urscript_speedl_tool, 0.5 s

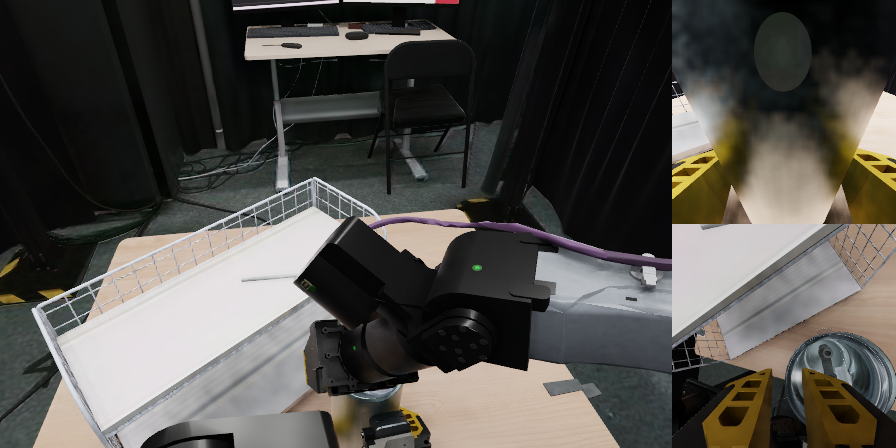R -5 408 282, -38 83 40, 91 28 29, 23. L 35 549 290, -21 2 98, 98 2 21, 86. Camera 595, 0 60 80, 100 1 0

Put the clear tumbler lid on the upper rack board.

speedl(in_tool([0.000, 0.000, 0.000, 0.00, 0.00, -0.02]), a=5) # right
rq_move(194) # right
speedl(in_tool([0.000, 0.000, 0.000, 0.00, 0.00, 0.00]), a=5) # left
rq_move(91) # left
